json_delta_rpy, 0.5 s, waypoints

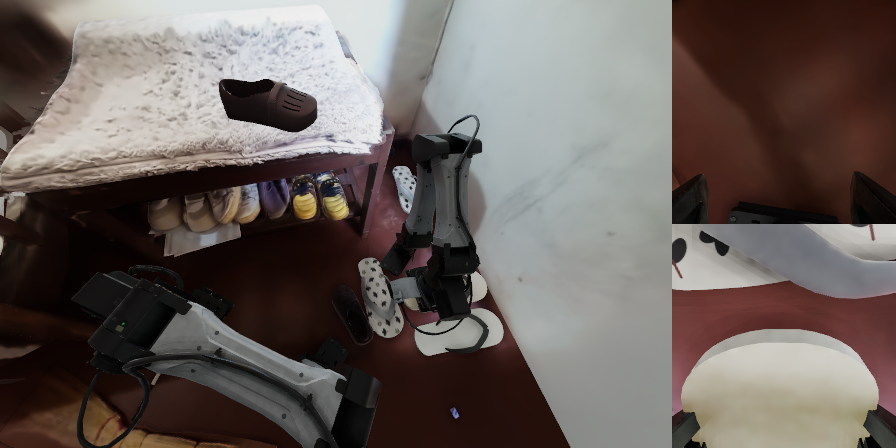R -105 -108 44, 0 3 -100, 76 -65 -2, 71. L 216 283 245, 23 4 -97, 21 -98 1, 71. Camera -21 189 750, 30 -42 -86, -79 -61 1

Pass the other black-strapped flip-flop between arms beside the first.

{"right": {"position": {"x": 2.1, "y": -6.0, "z": -22.0}, "rotation": {"roll": -2.0, "pitch": -0.6, "yaw": -1.1}, "grip": 0.30}, "left": {"position": {"x": 6.6, "y": 17.7, "z": 2.0}, "rotation": {"roll": 0.3, "pitch": -0.7, "yaw": 5.5}, "grip": 0.74}}
